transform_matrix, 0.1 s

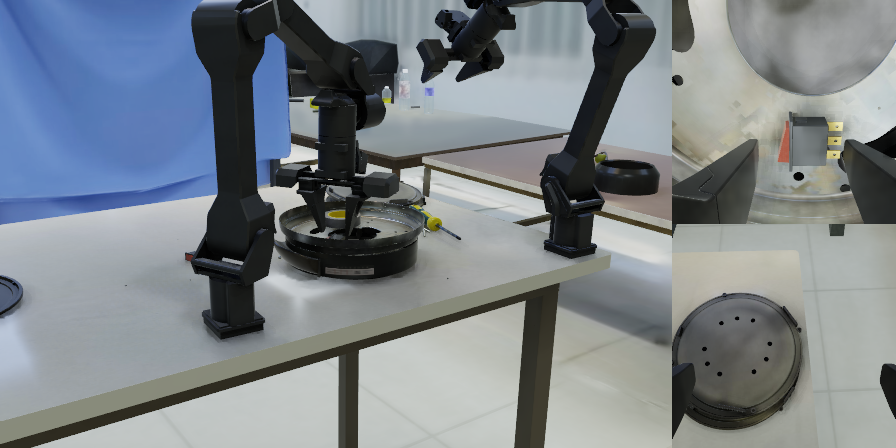R 354 -301 273, 74 3 -67, 2 -100 -2, 86. L 120 87 75, 0 2 -100, -79 -61 -1, 40. Camera -805 625 385, 83 -48 -28, -50 -86 0
right matrix: 0.672 0.020 0.740 0.354 0.000 -1.000 0.027 -0.301 0.741 -0.018 -0.672 0.273; gripper: 0.086
left matrix: 0.613 -0.790 0.003 0.120 -0.790 -0.612 0.018 0.087 -0.012 -0.014 -1.000 0.075; gripper: 0.040

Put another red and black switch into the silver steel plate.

right matrix: 0.672 0.020 0.741 0.354 0.000 -1.000 0.027 -0.301 0.741 -0.018 -0.671 0.273
left matrix: 0.557 -0.831 0.002 0.138 -0.830 -0.557 0.023 0.107 -0.018 -0.014 -1.000 0.123
